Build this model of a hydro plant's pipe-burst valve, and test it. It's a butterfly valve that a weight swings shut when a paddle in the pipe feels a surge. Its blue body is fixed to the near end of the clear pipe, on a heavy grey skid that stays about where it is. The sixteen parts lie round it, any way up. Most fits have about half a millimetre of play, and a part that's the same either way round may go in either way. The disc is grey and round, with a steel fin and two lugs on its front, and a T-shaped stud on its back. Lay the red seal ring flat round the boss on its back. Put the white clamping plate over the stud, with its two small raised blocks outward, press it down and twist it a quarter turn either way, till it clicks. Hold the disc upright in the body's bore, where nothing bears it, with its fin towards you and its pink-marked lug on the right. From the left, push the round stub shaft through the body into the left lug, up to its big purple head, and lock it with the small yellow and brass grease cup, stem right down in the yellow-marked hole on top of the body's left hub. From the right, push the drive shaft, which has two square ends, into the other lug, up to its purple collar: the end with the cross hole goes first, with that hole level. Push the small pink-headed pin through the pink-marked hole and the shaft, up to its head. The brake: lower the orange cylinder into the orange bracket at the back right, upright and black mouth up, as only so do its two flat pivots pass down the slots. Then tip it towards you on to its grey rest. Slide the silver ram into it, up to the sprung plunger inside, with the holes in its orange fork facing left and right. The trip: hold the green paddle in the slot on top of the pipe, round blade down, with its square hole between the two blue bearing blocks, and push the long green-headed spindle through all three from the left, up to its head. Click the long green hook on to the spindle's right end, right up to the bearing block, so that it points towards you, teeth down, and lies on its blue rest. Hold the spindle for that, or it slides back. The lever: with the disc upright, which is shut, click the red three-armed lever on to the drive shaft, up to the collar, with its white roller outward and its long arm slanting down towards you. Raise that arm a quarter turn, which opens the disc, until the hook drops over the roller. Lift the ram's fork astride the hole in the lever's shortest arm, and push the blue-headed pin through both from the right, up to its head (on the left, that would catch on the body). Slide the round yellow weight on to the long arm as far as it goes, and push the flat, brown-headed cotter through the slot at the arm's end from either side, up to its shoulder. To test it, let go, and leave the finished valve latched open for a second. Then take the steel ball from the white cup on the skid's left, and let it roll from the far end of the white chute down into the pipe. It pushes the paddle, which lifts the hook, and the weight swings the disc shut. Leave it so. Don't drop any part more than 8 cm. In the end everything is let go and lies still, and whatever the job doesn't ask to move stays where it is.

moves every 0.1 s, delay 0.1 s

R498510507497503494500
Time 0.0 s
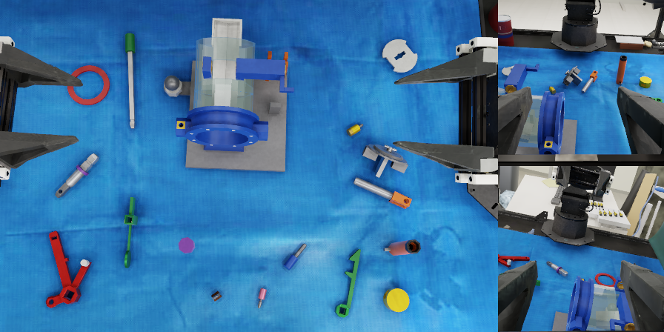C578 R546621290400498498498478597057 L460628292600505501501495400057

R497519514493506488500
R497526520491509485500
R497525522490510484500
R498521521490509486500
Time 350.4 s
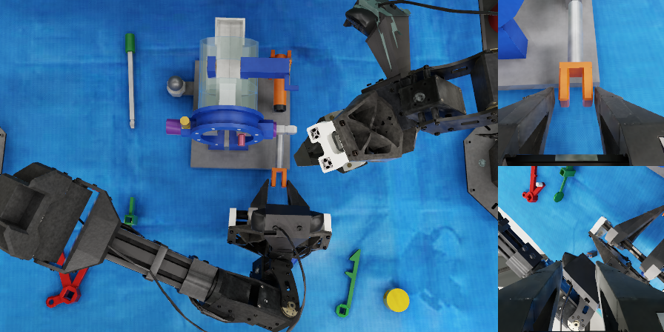C578 R523636282435575490567564539020 L520691284504545589600501495023

L500497512501498499490
L500498513
L500497511
L500496510
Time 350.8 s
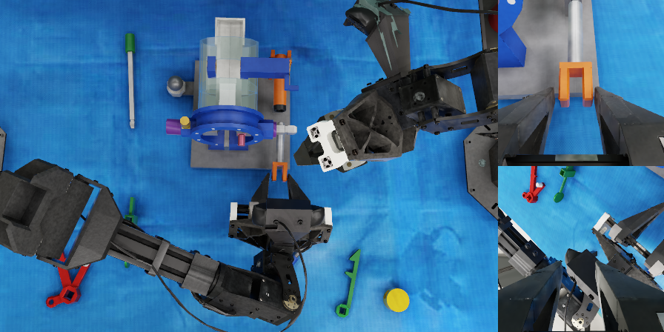C578 R523636282435575489567564539020 L520691287503543590600501496023

L500495507
L500493506
L501492504
L501492503
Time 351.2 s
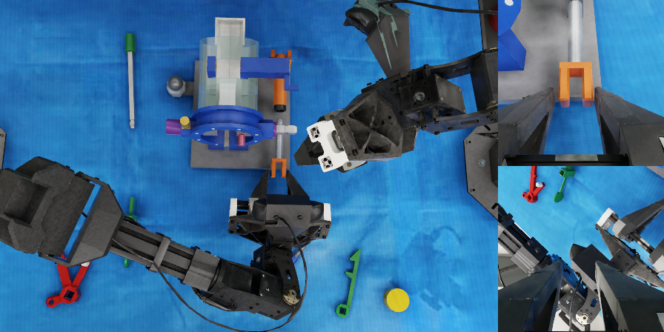C578 R523636282435575489567564539020 L520692288503543590600502496023

L501491503
L501491503
L501492503
L501493503
L500495501
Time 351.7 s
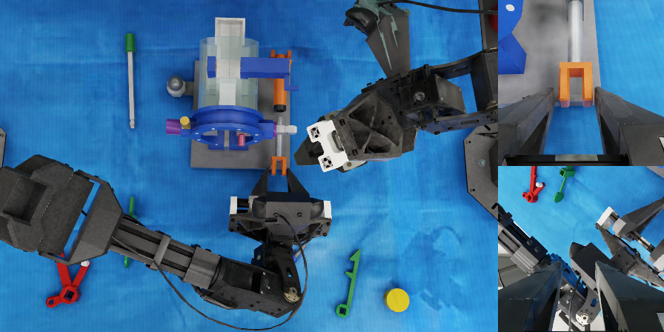C578 R523636282435575489567564539020 L520691289503543590600501497023

L500497499
hold
hold
hold
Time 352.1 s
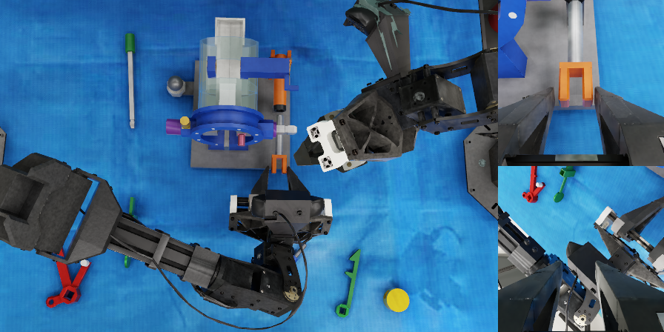C578 R523636282435575489567564539020 L520690290503543590600500497023

L500499500501501500490
L500498501
L500499502
L500499503
L500499502
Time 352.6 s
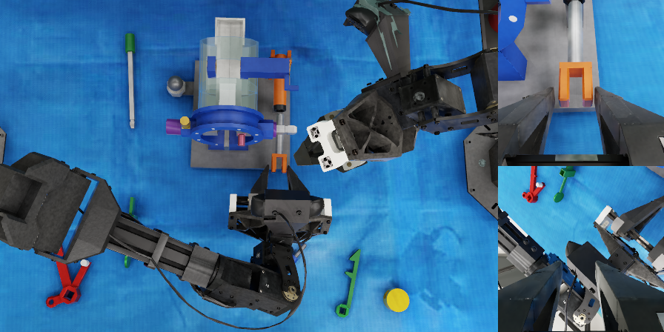C578 R523636282435575489567564539020 L520690290503543590600500496023

L500499502
L501499502
hold
hold
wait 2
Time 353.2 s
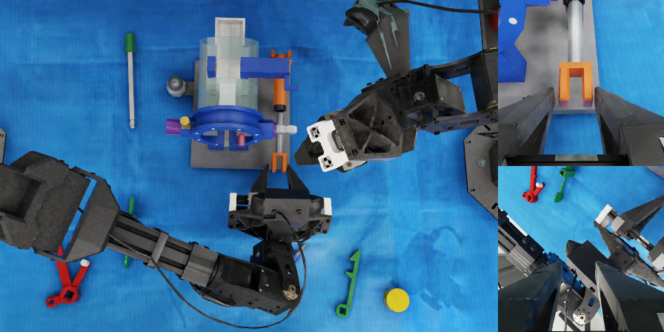C578 R523636282435575489567564539020 L520690290503543590600500496023

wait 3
L500500501
L500500502
L500500503
L499500505500501500490
L499500505
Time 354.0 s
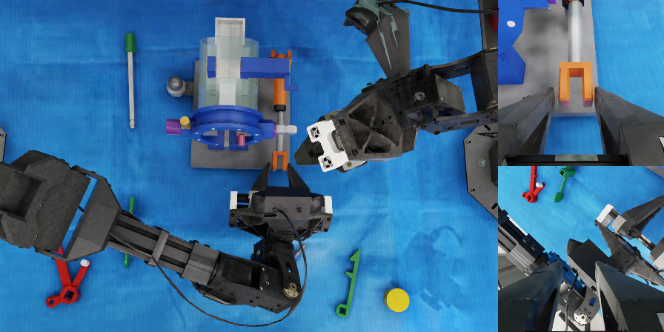C578 R523636282435575489567564539020 L520690291504543590600500496023

L499499505
L499500504
L499501503
L499500503
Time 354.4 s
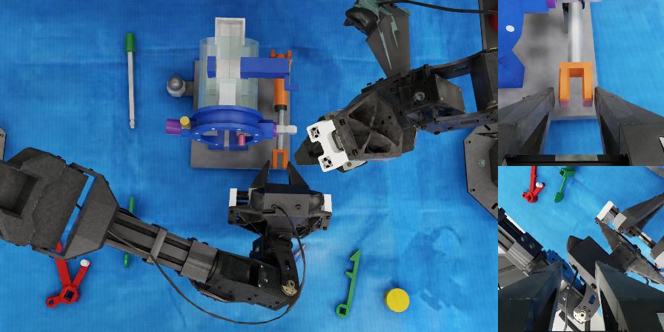C578 R523636282435575489567564539020 L520690292505543590600499495023

L499500503
L499500503
L499500503
hold
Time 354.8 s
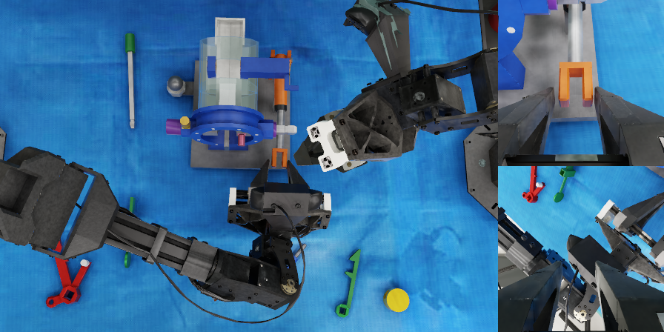C578 R523636282435575489567564539020 L520690292504543590600500495023

hold
hold
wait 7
L500500502
L500500506
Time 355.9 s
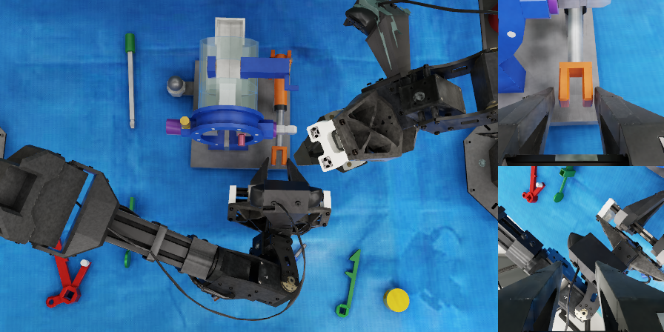C578 R523636282435575489567564539020 L520689293504543590600500496023

L500499507499499500490
L501499507
L501499510
L501500509
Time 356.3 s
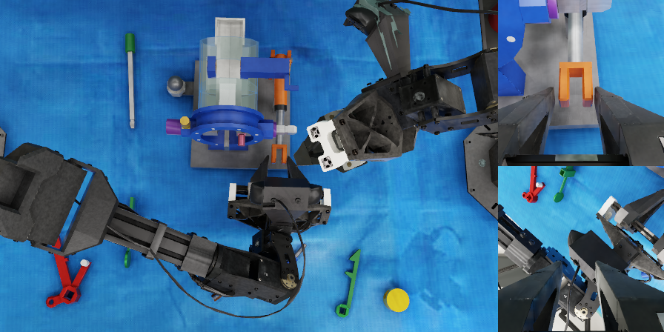C578 R523636282435575489567564539020 L520689294504543590600500495023

L500500508
L500500506
L500500505
L500500504
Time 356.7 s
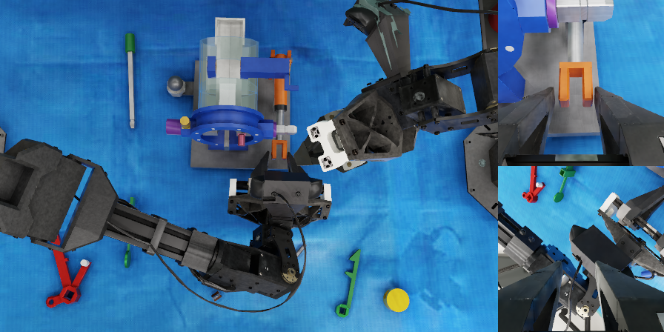C578 R523636282435575489567564539020 L520689295504543590600500496023

L500500503
L500500504
L500500503
L500500503
L500500503
hold
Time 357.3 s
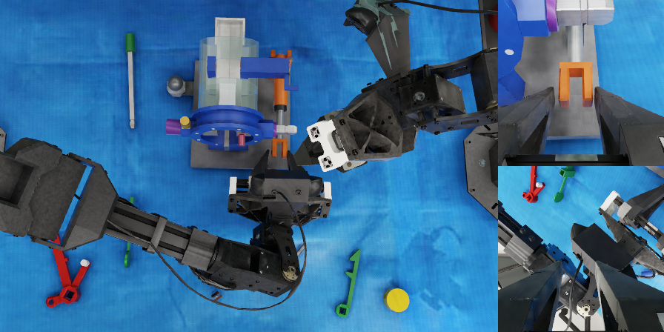C578 R523636282435575489567564539020 L520689296504543590600500496023

hold
hold
L500500500500500500514
L500500500500500500508
L500500500500500500506
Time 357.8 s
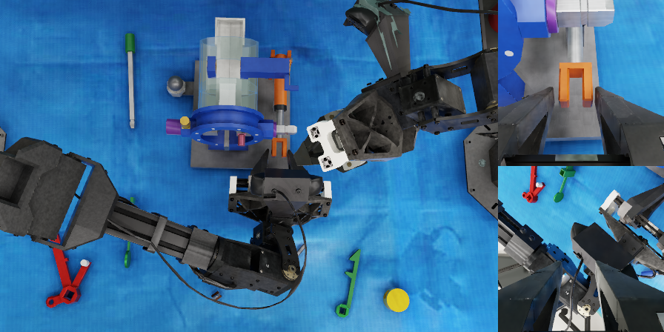C578 R523636282435575489567564539020 L520689296504543590600500496028

L500500499
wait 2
L500501498
L501500498
L498495487
L496489475499500500500
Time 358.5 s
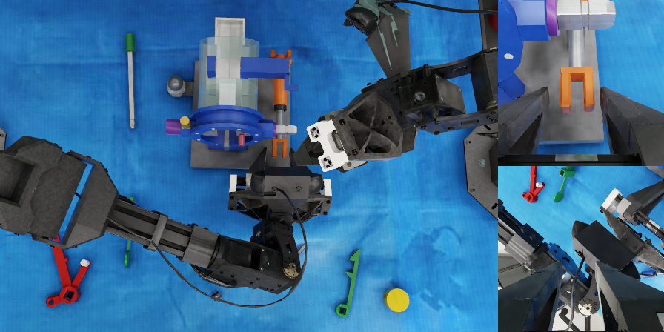C578 R523636282435575489567564539020 L520689297503543590600500497031

L483490470493501500500
L472493470488501500500
L467497476486501501500
L463501480486500502500
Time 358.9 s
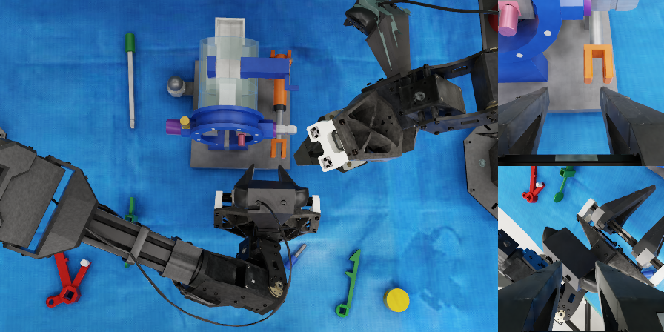C578 R523636282435575489567564539020 L514686288504551586600499497031

L461503482485500502500
L461503481485501502500
L460504481485501502500
L460505480485501502500
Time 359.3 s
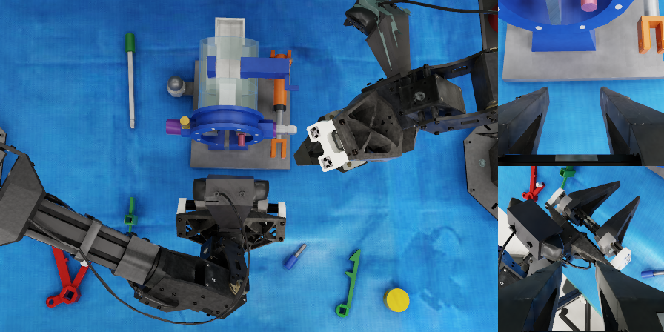C578 R523636282435575489567564539020 L501685283503565576600499497031

L460505481485500503500
L459506481485500503500
L458507481485500503500
L459507481485500503500
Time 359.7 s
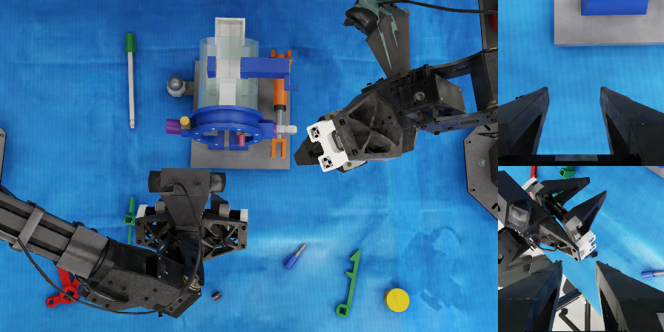C578 R523636282435575489567564539020 L488684277503578562600499497031

L458507480485500503500
L460507482486500503500
L465507484488500503500
L471508487491501503500
